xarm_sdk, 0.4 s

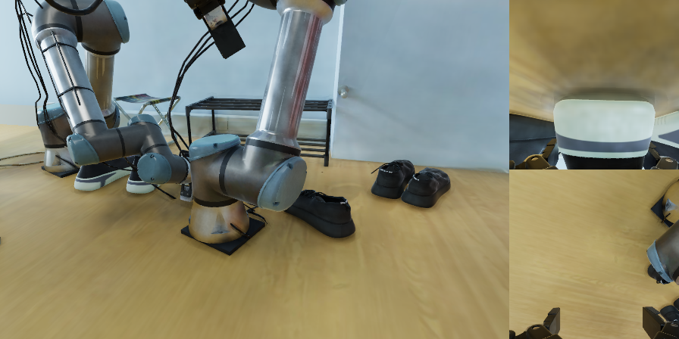R -214 -621 420, 31 -38 -87, 78 62 0, 88. L 217 -205 40, 92 10 -37, -11 99 0, 88. Camera -482 -831 426, 76 53 -38, 57 -82 -1
right.set_servo_cartesian([-213.9, -620.5, 420.5, 179.7, 29.4, 128.4])
right.set_gripper_position(850)
left.set_servo_cartesian([216.5, -205.2, 40.5, -179.5, 68.4, -173.0])
left.set_gripper_position(849)

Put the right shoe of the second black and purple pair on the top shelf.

right.set_servo_cartesian([-213.9, -620.7, 420.5, 179.8, 29.5, 128.4])
left.set_servo_cartesian([223.7, -203.4, 40.0, -179.9, 68.4, -173.3])
left.set_gripper_position(850)
